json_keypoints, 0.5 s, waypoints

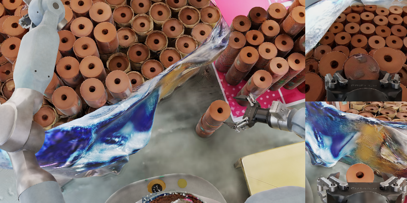R 337 -317 444, 45 57 -69, 79 -62 0, 99. L 811 290 550, 50 34 -80, 53 -85 -2, 79. Camera 116 13 1631, 25 -6 -97, -23 -97 0
{"right": {"points": [283.1, -385.8, 527.1, 289.8, -280.7, 444.3, 383.5, -354.0, 444.3]}, "left": {"points": [750.5, 249.8, 645.0, 837.2, 248.2, 548.4, 784.8, 332.0, 550.7]}}

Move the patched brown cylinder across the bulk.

{"right": {"points": [283.3, -385.9, 527.3, 289.7, -280.7, 444.5, 383.8, -354.4, 444.4]}, "left": {"points": [754.1, 245.4, 723.9, 831.8, 259.7, 629.1, 801.6, 309.0, 629.3]}}
